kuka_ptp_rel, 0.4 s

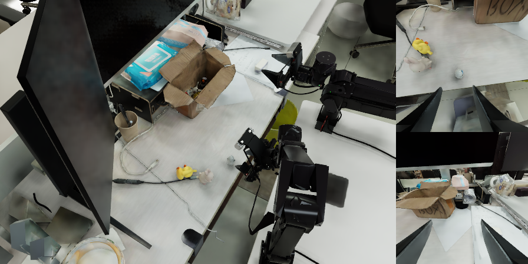R joints 4 2 0 -2 7 2, 250 -307 153, 100 -4 -9, -5 -100 -4, 87. L joints -74 87 43 -23 -42 -58, 192 47 64, 69 -9 -72, -14 -99 0, 58. Camera 61 622 990, 27 -53 -81, -89 -46 0

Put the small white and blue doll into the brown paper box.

L: PTP_REL {A1 4.37, A2 5.47, A3 -1.95, A4 11.22, A5 1.35, A6 6.37}
L: GRIP(58.1)
